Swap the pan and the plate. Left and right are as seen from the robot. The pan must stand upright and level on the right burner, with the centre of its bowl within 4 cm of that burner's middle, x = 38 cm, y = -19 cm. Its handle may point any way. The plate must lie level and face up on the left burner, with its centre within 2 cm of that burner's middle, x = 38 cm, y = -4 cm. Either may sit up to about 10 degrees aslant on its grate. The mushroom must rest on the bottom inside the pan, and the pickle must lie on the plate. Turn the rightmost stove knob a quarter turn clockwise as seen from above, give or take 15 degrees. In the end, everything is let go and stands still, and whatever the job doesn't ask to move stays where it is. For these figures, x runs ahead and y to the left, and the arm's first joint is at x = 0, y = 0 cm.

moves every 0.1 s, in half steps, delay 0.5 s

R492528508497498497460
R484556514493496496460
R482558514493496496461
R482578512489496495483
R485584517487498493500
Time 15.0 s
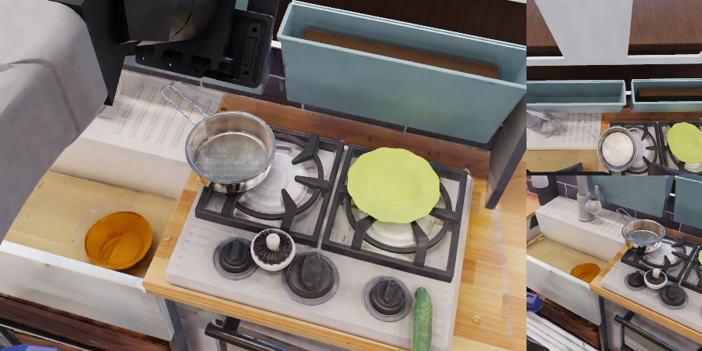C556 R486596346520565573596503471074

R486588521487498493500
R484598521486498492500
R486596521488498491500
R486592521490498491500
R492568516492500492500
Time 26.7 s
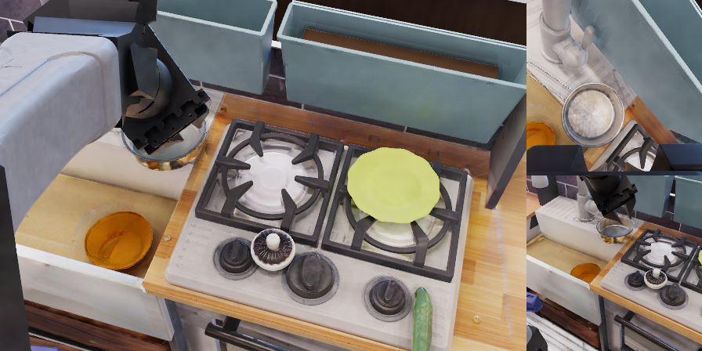C556 R481632354509579560581459542020

R584490448489514462500
R587486451492514461500
R578486454495512464500
R580486455494514461500
R575486460496512460500
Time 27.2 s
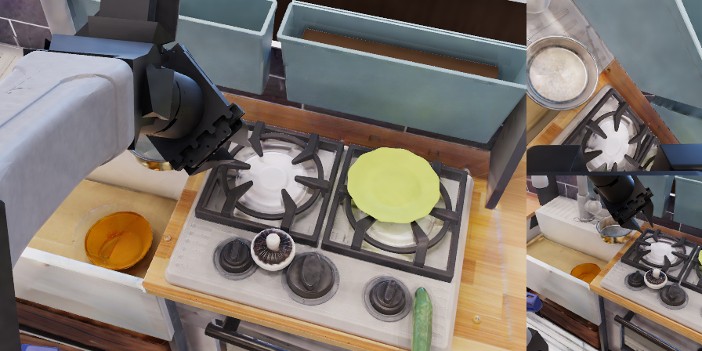C556 R495632346531579553574445539020

R567486464495512464500
R555502473497510472500
R540512482499506481500
R531524485501504488500
R524532486498504493500
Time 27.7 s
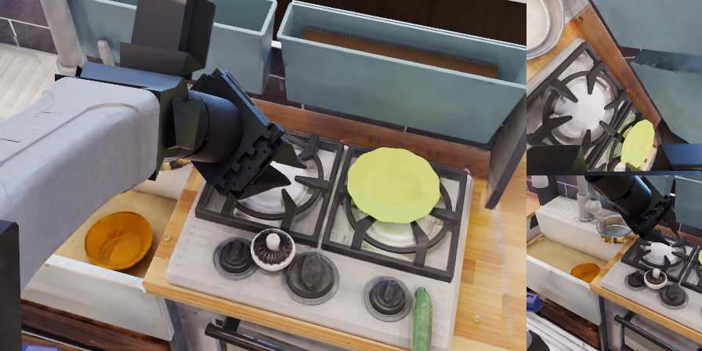C556 R508631340551573546563432538020

R520530487497504495500
R518524488
R516524488
R515524483
R515526483497502497500
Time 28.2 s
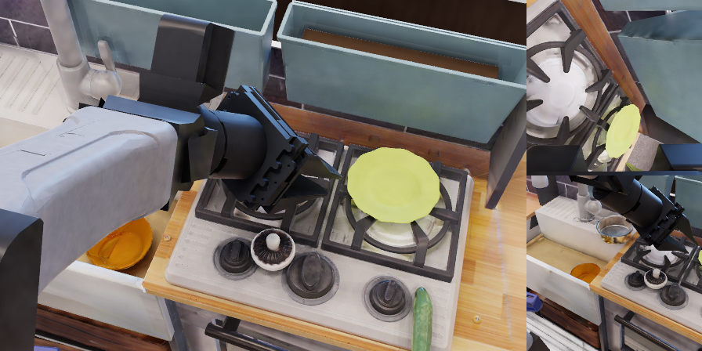C556 R515633338561566544556425536020

R510524484
R508518486
R506514485
R506510485
R505512483
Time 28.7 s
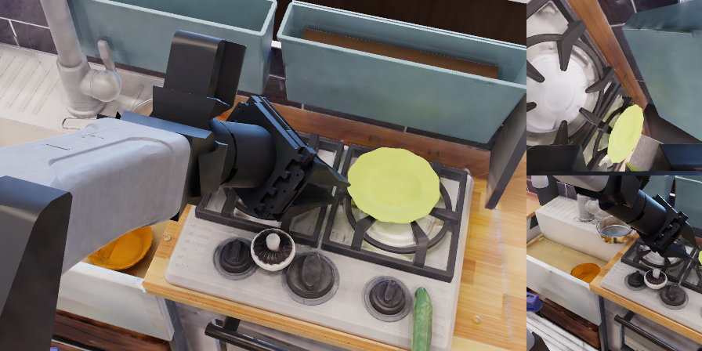C556 R517636338562565544555424535020

R505514481
R505512483
R503506490
hold
hold
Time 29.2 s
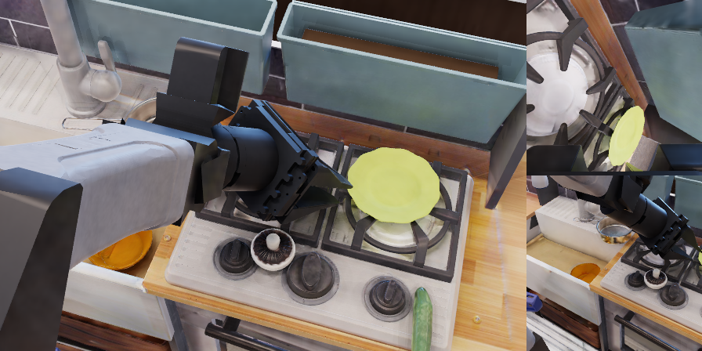C556 R518637338563564544554423535020

hold
R504502501
R507506504502500499500
R511510505
R511516507
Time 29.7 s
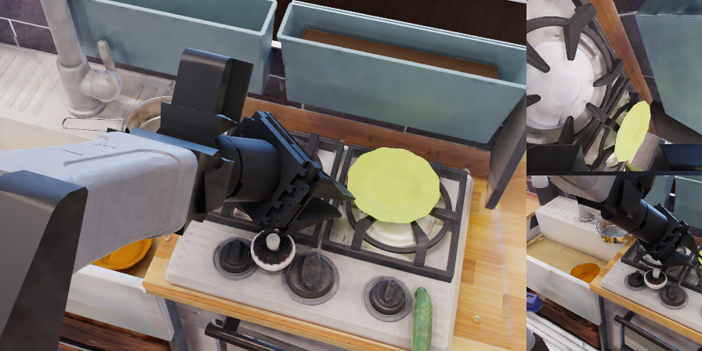C556 R518639336563565542554424536020

R510518509
R512516509501500498500
R510512511
R510510511503498497500
R512508511505498495500
R515508512505498495500
R512506511
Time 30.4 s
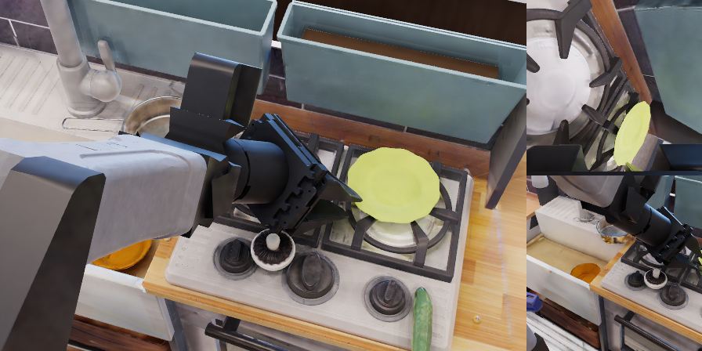C556 R521640337564564542554423535020

R511504513505498495500
R512502516505498495500
R515504514506498493500
R512504511503500495500
R506502508
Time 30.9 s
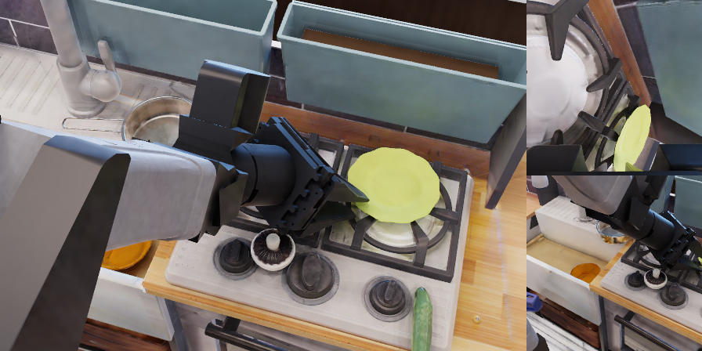C556 R523642338566562543552421534020

R503500505
R501500504
hold
hold
hold
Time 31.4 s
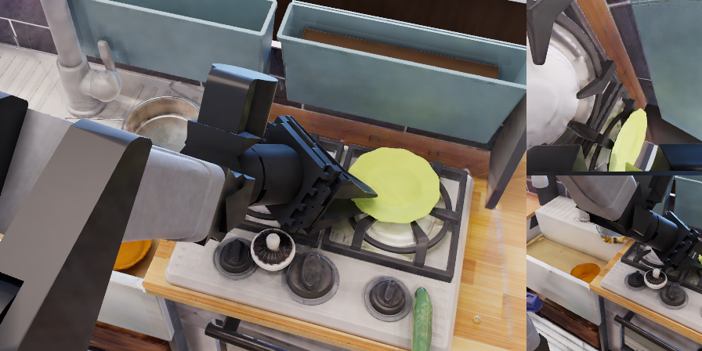C556 R525643340567559545549419532020

hold
hold
hold
hold
R499498502502500501480
